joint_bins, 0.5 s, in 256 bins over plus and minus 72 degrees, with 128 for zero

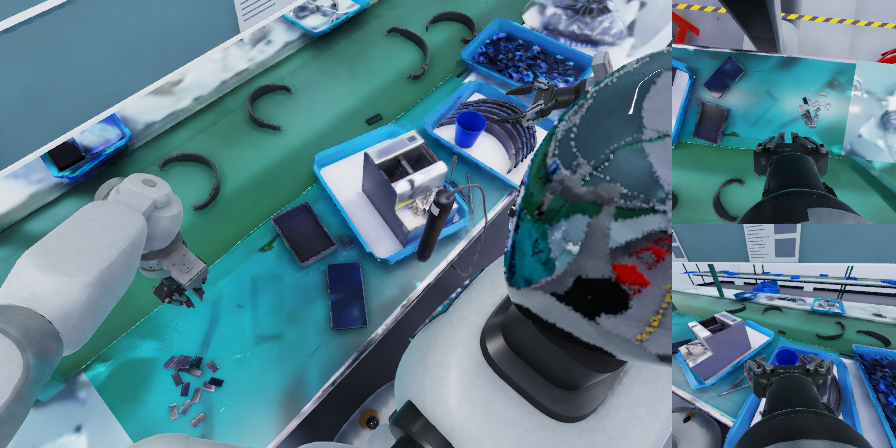R joints -113 38 87 80 35 -13 -65, 336 -640 161, 80 29 -53, 35 -94 1, 97. L joints 120 56 -65 -102 -6 -31 51, 449 185 163, 0 0 -100, -9 100 0, 16. Camera 37 236 964, 37 -38 -85, -71 -70 0

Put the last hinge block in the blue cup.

done
